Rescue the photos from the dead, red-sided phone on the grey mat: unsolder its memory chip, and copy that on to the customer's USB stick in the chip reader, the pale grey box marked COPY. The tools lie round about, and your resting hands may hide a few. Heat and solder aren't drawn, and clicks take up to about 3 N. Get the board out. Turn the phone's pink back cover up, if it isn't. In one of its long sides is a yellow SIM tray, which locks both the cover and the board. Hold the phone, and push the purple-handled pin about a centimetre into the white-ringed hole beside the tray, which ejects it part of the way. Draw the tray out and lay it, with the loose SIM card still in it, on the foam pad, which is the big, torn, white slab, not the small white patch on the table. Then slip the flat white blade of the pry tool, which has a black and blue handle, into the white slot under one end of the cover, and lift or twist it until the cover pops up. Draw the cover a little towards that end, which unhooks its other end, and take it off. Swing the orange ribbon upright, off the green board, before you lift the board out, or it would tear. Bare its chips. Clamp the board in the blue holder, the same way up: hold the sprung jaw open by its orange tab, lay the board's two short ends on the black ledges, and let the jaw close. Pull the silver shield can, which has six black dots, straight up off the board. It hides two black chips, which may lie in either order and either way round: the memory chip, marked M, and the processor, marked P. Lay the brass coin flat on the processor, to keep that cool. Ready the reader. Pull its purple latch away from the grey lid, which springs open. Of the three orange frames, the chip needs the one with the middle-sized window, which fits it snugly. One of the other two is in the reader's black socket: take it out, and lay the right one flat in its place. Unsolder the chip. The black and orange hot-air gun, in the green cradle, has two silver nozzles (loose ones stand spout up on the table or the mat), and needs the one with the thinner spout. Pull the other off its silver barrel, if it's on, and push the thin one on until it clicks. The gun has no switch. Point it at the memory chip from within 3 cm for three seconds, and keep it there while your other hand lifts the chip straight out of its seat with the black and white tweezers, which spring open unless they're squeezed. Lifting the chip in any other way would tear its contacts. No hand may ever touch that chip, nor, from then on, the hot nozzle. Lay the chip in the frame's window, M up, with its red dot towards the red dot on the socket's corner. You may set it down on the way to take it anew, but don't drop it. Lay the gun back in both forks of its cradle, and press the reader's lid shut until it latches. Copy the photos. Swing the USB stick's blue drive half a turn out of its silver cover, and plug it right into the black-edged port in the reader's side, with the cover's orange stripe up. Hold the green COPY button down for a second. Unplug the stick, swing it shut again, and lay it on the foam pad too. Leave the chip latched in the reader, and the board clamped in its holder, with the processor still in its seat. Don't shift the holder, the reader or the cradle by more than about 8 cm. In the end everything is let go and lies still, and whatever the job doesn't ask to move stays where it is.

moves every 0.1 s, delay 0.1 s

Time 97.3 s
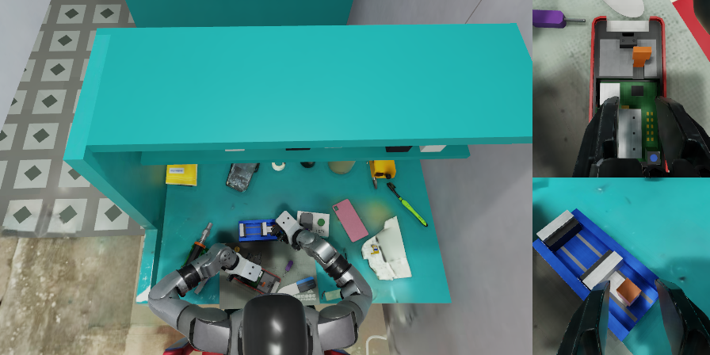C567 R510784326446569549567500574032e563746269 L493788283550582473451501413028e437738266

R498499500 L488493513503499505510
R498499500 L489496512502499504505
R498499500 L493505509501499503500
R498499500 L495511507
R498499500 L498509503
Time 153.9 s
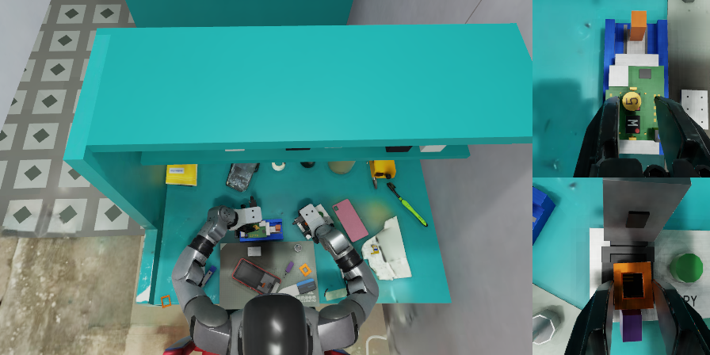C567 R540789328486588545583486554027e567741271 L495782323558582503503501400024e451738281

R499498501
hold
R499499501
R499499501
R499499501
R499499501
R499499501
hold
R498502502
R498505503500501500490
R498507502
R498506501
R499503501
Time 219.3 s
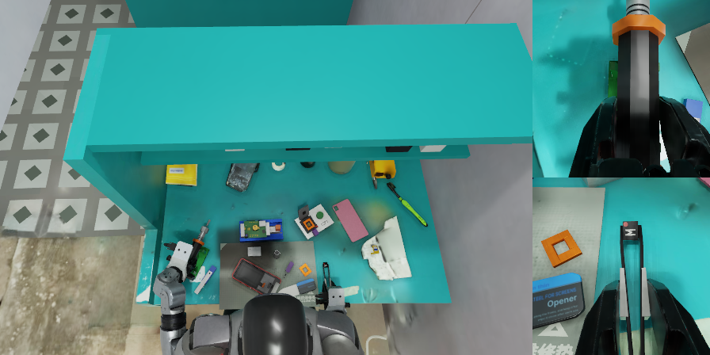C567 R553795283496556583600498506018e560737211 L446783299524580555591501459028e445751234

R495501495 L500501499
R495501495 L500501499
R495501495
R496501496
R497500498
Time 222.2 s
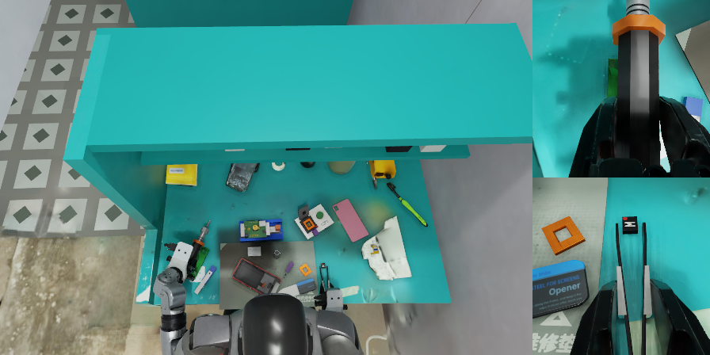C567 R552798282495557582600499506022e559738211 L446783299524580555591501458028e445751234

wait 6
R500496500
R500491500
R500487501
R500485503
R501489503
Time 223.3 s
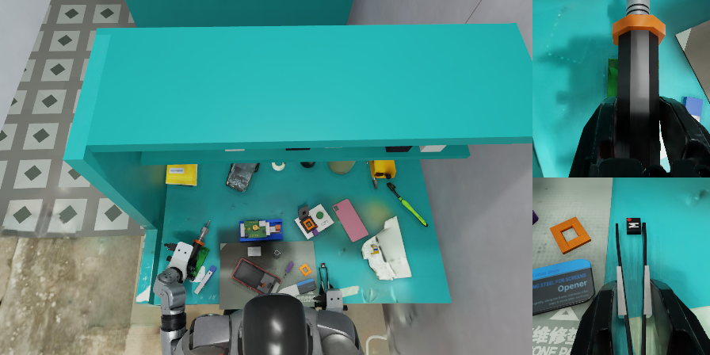C567 R551796281494558581600499508022e560737210 L446783299524580555591501458028e445751234

R502493503
R503496503
R503497502
R503497502
R503497502
R503497502
R503497502
R503497502
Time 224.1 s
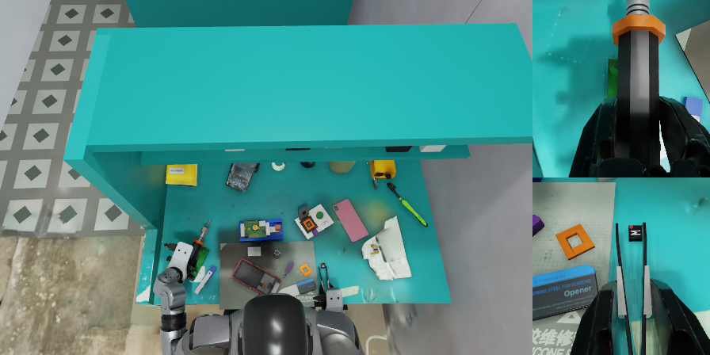C567 R551794281494558581600499508022e560736210 L446783299524580555591501458028e445751234

R502498501
R502499501
R502499501
R502499501
R502499501
R502499501
R502499501
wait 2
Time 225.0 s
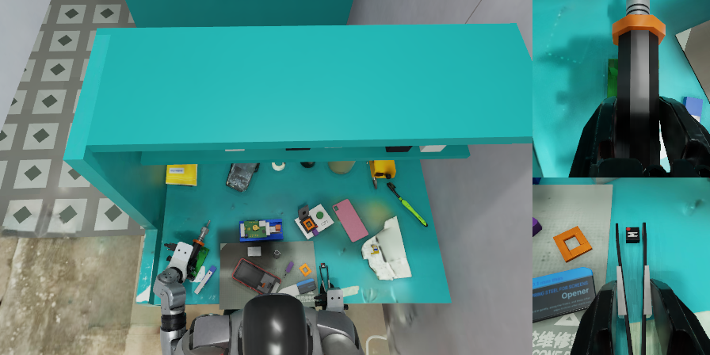C567 R551794281494558582600499507022e561735210 L446783299524580555591501458028e445751234

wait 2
R500490501500498499500 L500505500
R499480501499496499500 L500510500
R498478505498484499500 L500514500
R498482510498474499500 L500515500
R500487511497468499500 L500515500
R500488511497467499500 L500514501
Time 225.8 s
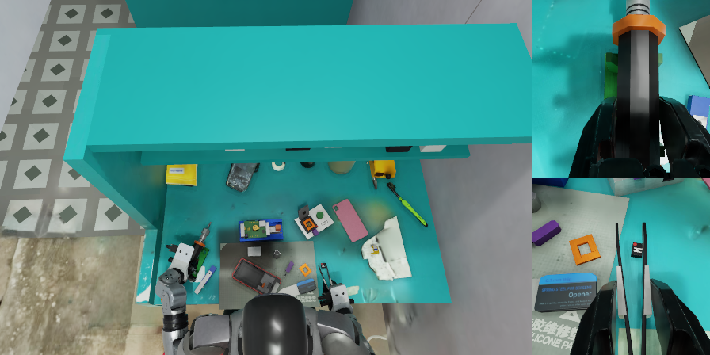C567 R551788283478560577595497530022e569729212 L446788299524580555591500459028e447752233

R501489511497467499500 L499509501
R503491510497468498500 L499504500
R503491510497468497500e518497527
R503491510498467496500e515500528
R504492510498467495500 L500500500500500500521
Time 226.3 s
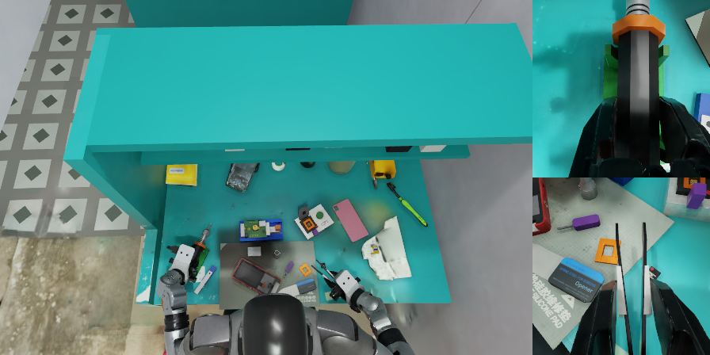C567 R550783287444564552567497575022e581725226 L446791299524580555591501458028e448753233

R505493509498466494500 L500500500500500500521
R503494507499466494500 L500501500500500500515
R503496506499467494500
R503497506499467493500
R504496506499466493500
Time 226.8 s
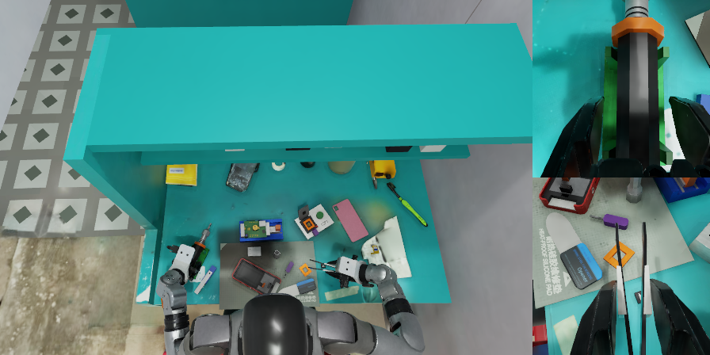C567 R548779291429568518519495598022e584727241 L446791299524580555591501458047e447753233

R504496506499466492500 L500488499
R504497506499467493500 L500476499
R505497507500467492500 L500471500
R505497508501467492500 L500473500
R506498508503467491500 L501483500
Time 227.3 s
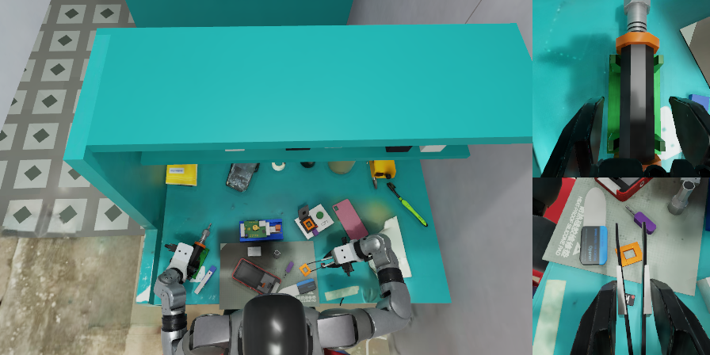C567 R547777294436574481465494594022e581731260 L446784299523580555591502458047e446752233

R505499508504467491500 L500491500
R504499507505468492500 L500497501
R504501507506468492500 L500498501
R504503507508469492500 L500498501
R504502510511469492500 L500498501
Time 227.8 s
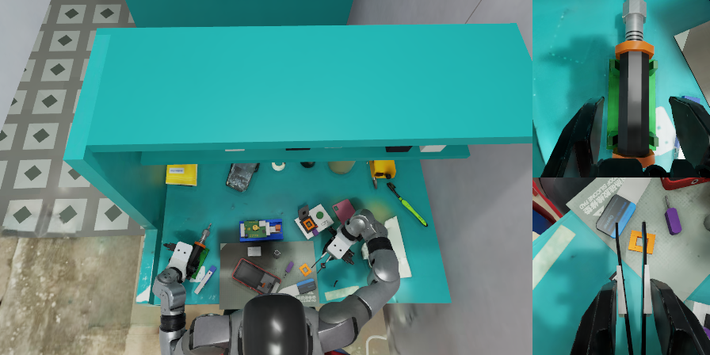C567 R548777297462583460422494563022e574725277 L446782298523580555591502459047e444751234

R506502512514470491500 L500498501
R506502514516470491500 L499498501
R505503516517471491500 L499498501
R502502518518470493500e494489510 L500498501
R501504518516476494500e494491509 L499498501
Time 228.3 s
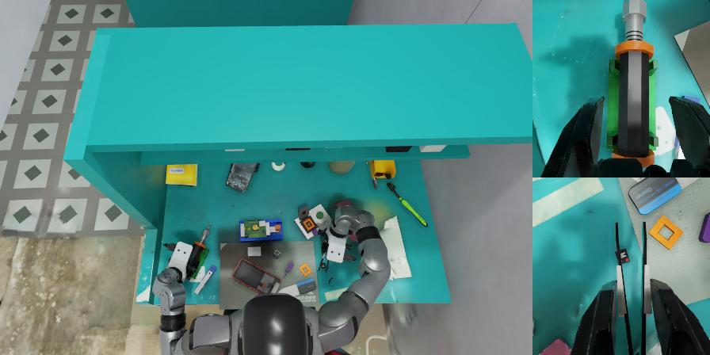C567 R550780299488593465402495520022e569724283 L446782298523580555591502459047e444751234

R504508514512480494500 L499498501
R503512510508489496500 L500498501
R501511511506496498500 L500498501
R501505511505500499500 L499498501
R501499511504501499500 L499498501
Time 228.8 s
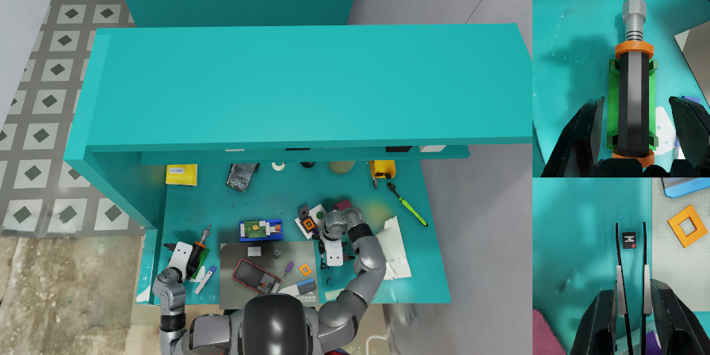C567 R550786301499596474400498497022e567725284 L446782298523580555591502459047e444751234

R501495510503501500500 L500498501
R500495509503501500500 L500498501
R499494510503501500500 L499498501
R499494510504501500500 L500498501
R500494510504501500500 L499498501
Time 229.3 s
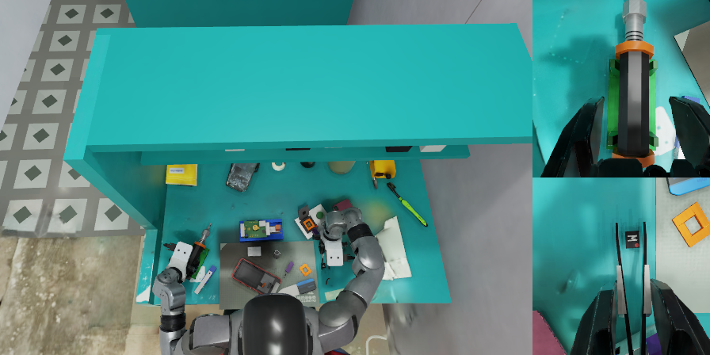C567 R551787301500596474400499497022e566726285 L446782298523580555591502459047e444751234

R499494510504501500500 L499498501
R500495510503501500500 L499498501
R500495510503501500500 L500498501
R500495510503501500500 L499498501
R499494510504501500500
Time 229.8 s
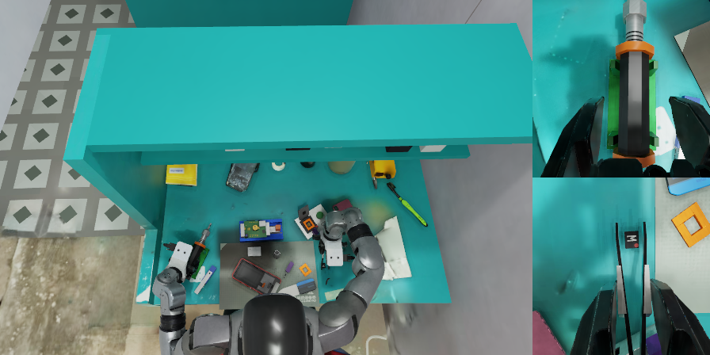C567 R551787301499596473400498497022e566726285 L446781299523580555591502459047e444751234

R499494510504500500500
R499494510504501500500
R499494510503501499500
R499494510503501500500
R500494509503501500500
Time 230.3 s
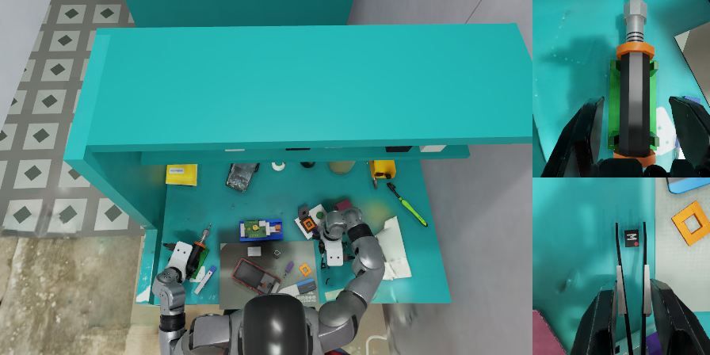C567 R551787301500597474400499497022e566726285 L446781299523580555591502459047e444751234

R499494509503501500500
R498494510503500500500
R498494510503501500500
R498494509503501500500
R499494509503501500500
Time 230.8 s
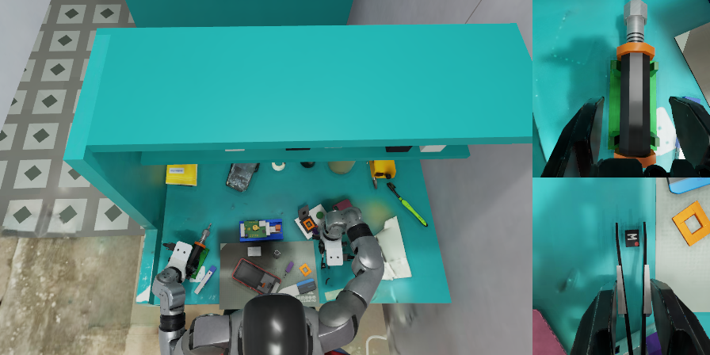C567 R551787301500597474400499497022e566726285 L446781299523580555591502459047e444751234

R499494509504501500500
R499494509503501500500
R498494509503501501500
R498495509503501501500
R498494510503501501500
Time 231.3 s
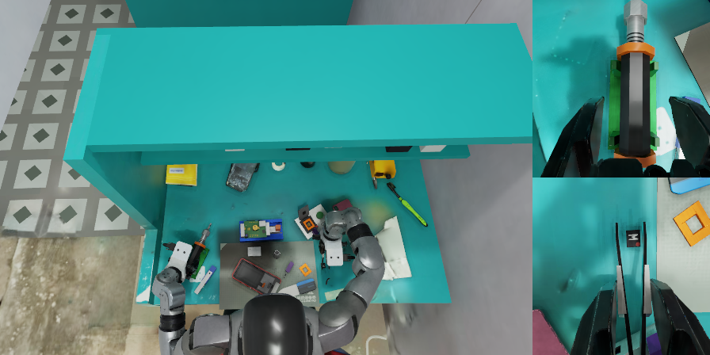C567 R551787301500597474400499497022e566726285 L446781299523580555591502459047e444751234

R499494510503501500500
R499494510503501500500
R499494510504500500500
R499494510504500500500
R499494510504501500500
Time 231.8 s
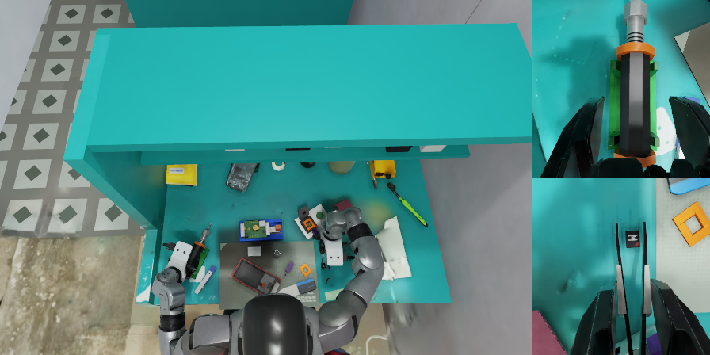C567 R551787301500596474400499497022e566726285 L446781299523580555591502459047e444751234

R500494510503501500500
R500494510503501500500
R500495509503501500500
R499494510504501500500
R499494510504501500500
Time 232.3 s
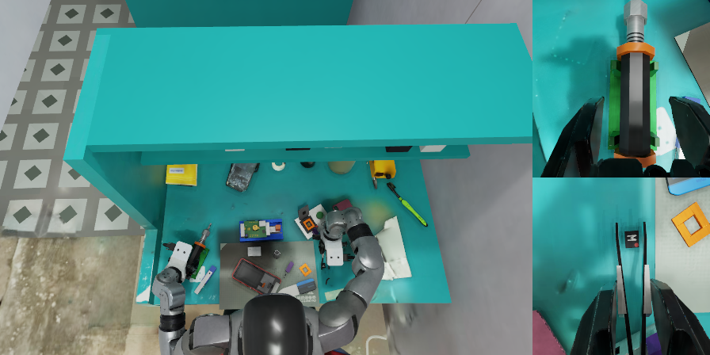C567 R551787301499596473400498497022e566726285 L446781299523580555591502459047e444751234

R499494510504501499500
R500495509503501499500
R500495509503501500500
R500495509503501500500
R499495509503501500500
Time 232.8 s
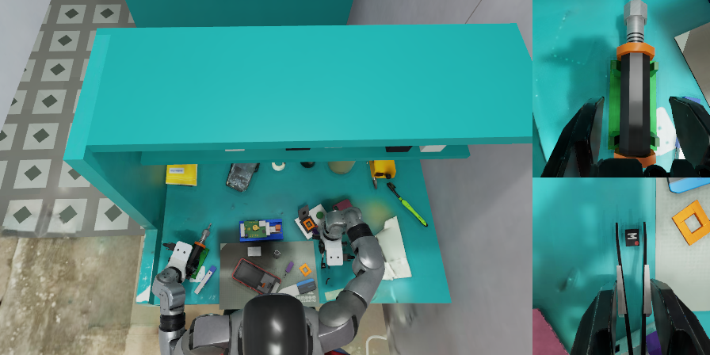C567 R551787301500597474400499497022e566725285 L446781299523580555591502459047e444751234

R499495509503501500500
R499495509503501500500
R499495509503501500500
R499495509503501500500
R500495509503501500500
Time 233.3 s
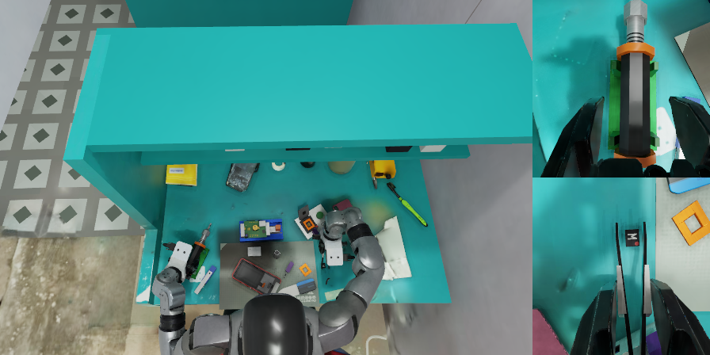C567 R551787301500597474400499497022e566725285 L446781299523580555591502459047e444751234

R499495509503501500500
R499495509503500500500
R499495509503501500500
R499495509503501500500
R499494509503501500500
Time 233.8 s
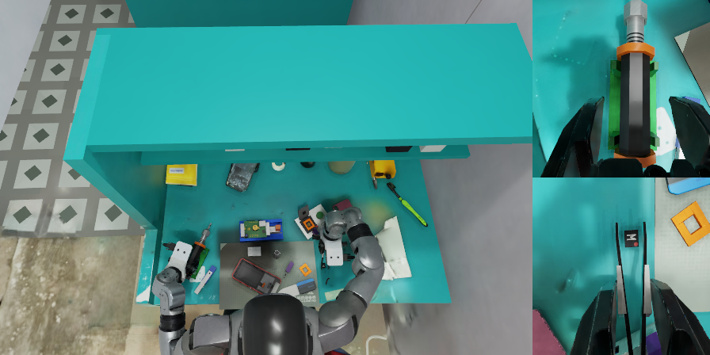C567 R551787301499596474400498497022e566726285 L446781299523580555591502459047e444751234

R500495509504501499500
R500495509503501499500
R499495509503501500500
R499494509503501500500
R499494510503501500500
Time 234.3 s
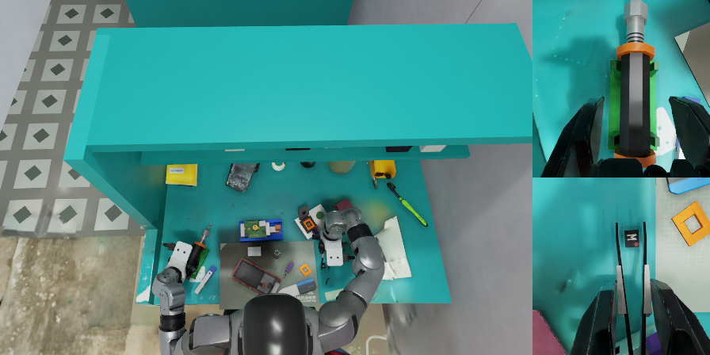C567 R551787301500597474400499497022e566726285 L446781299523580555591502459047e444751234

R499494510503501500500
R499494510503501500500
R499494509503500500500
R499494509504500500500
R499496506
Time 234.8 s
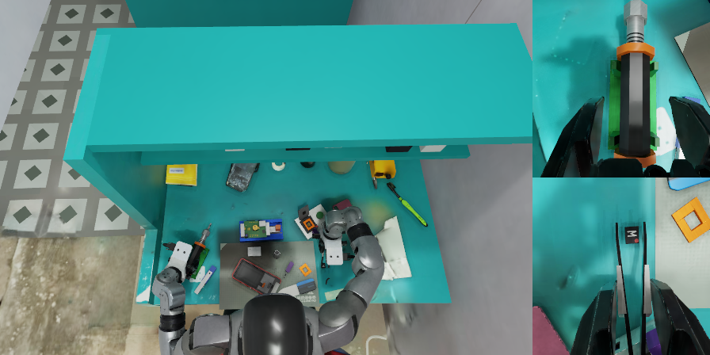C567 R551786302500597475400499497022e566725285 L446781299523580555591502459047e444751234

R499497506
R499497506
R500497506
R500497506
R500499508
R499502510
R499503510
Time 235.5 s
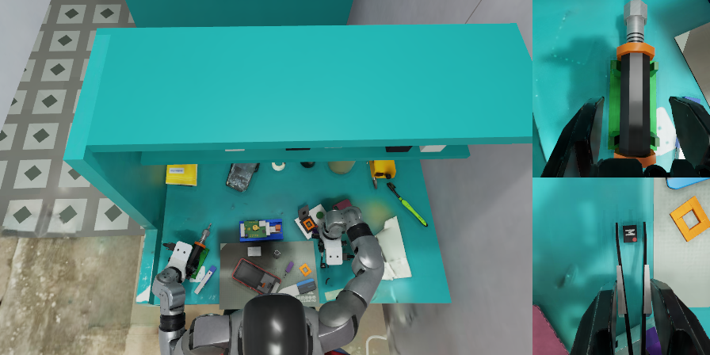C567 R550787302499597475400498497022e566725285 L446781299523580555591502459047e444751234

R501503509
R501503508
R501503507
R501501506
R501499506e497494504
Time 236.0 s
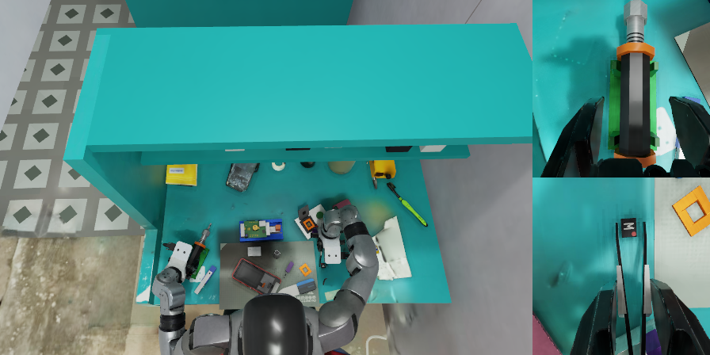C567 R550790304499597476400499497022e563727286 L446781299523580555591502459047e444751234

R500498505e497494504
R502498505
R501498504
R501497505
R501497506
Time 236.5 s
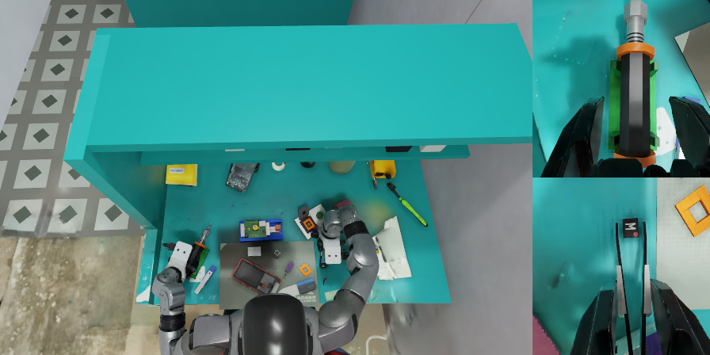C567 R550790304500597476400499497022e563726287 L446781299523580555591502459047e444751234

R500497505
R501497505
R501497506
R500497505
R501497505
R500497506
R500497506
R501497505
R501497505
R501497506
R500497506
R501497505
R500496506
R500496506
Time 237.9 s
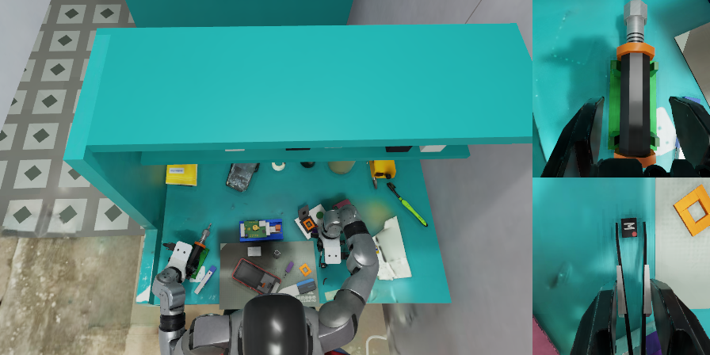C567 R550790304499597476400498497022e563726287 L446781299523580555591502459047e444751234

R501497506
R500497505
R500497506
R500497506
R500497506
R500497506
R501497506
R501497506
R500497506501500500491
R500497506501500500491
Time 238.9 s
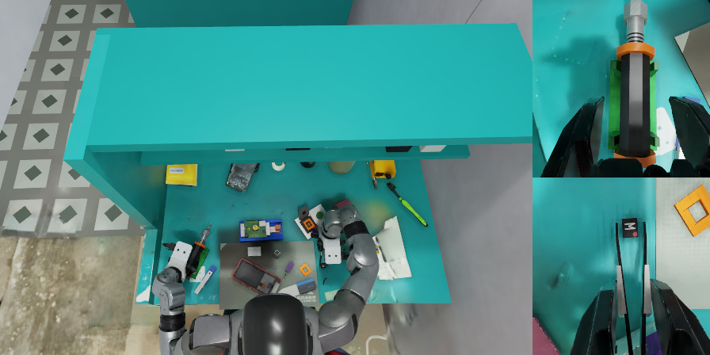C567 R550790303499597475400498497021e563726287 L446781299523580555591502459047e444751234

R501497506501500500494
R501496506502500499495
R501496506502500499495
R500496506502501500505
R499493506
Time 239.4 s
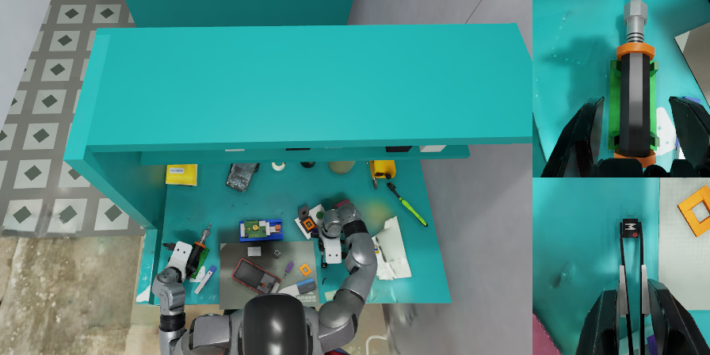C567 R551790304500597475400499496018e562726287 L446781299523580555591502459047e444751234

R499489506
R498485505
R498483505
R497488506
R497492506
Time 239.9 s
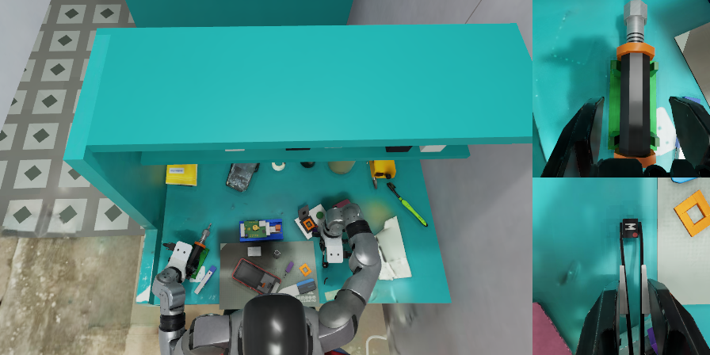C567 R551787303499597474400499497018e564724287 L446781299523580555591502459047e444751234

R498496505e501493502
R498496506
R499496506
R499497505
R499497506
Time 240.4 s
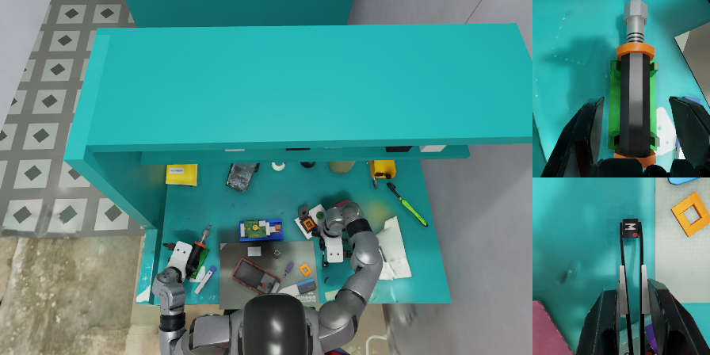C567 R551786303499597474400499497018e564723287 L446781299523580555591502459047e444751234

R498496506
R499496506
R499496506
R499496506
R499496506
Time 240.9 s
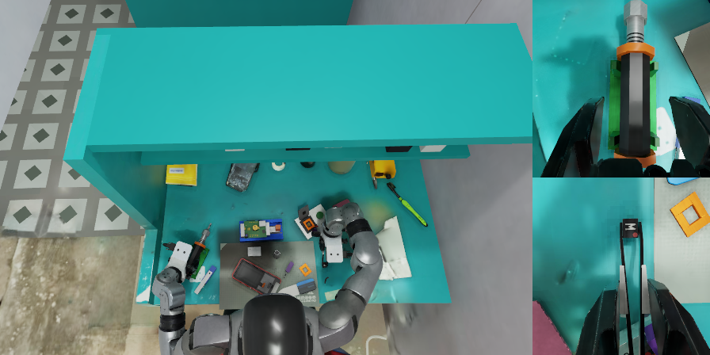C567 R550786303499597474400498497018e564723287 L446781299523580555591502459047e444751234

R499496506
R499496506
R499496506
R499496506
R499497505
R500498503
R500499502
hold
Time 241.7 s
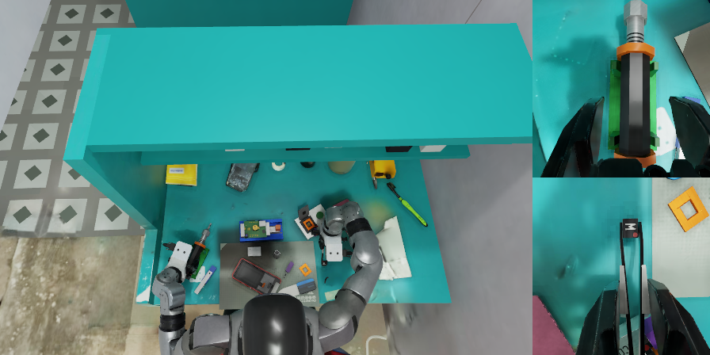C567 R550785305499597476400498497018e564722287 L446781299523580555591502459047e444751234

hold
R498496503500509500500
R497492505500519501500
R494489506499528502500
R491488506498533503500
R490488505497535504500
R491489504496536504500
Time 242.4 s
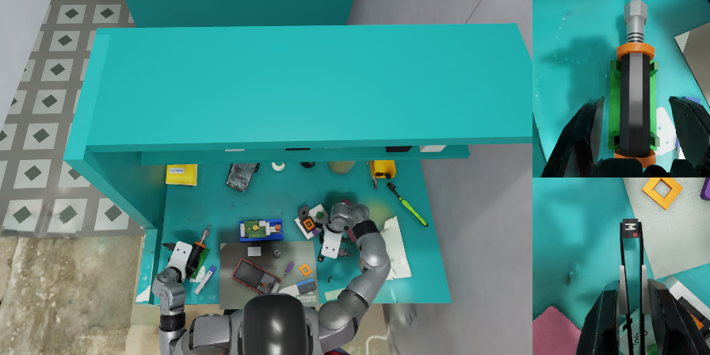C567 R549781307490597477405498531018e569720285 L446781299523580555591502459047e444751234

R492490505496535505500
R492491506497535506500
R493492507498536507500
R493492507499536508500
R493493508499535508500
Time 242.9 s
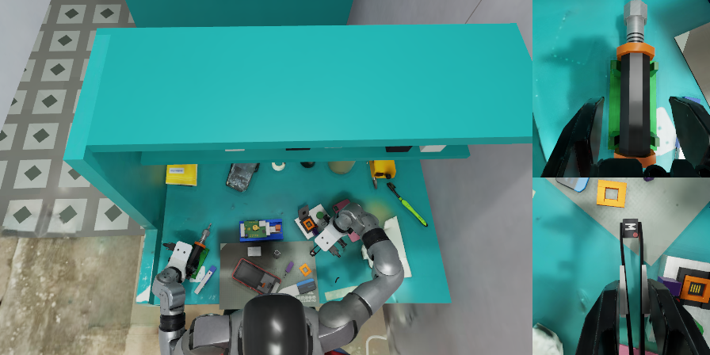C567 R547778309474595482435496576018e575717279 L446781299523580555591502459047e444751234

R494493509499535509500
R495494509500535509500
R496494509500535508500
R496493509500535507500
R496493509499535506500
